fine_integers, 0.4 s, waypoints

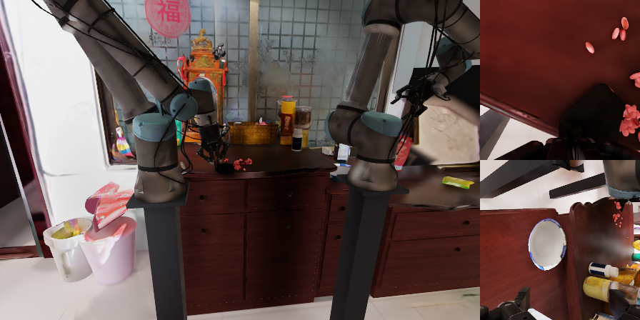R 322 -667 324, 15 73 -67, 15 66 74, 88. L 191 170 134, 4 -18 -98, 22 -96 19, 9. Camera -715 199 445, 95 -13 -30, -13 -99 1
32231,-66671,32406,3014,27846,12358,8760,19112,16952,13352,29354,3358,321,924

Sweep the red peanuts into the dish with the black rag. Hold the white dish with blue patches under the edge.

32290,-66652,32362,2851,27906,12233,8760,17879,13607,13352,28761,5800,651,13
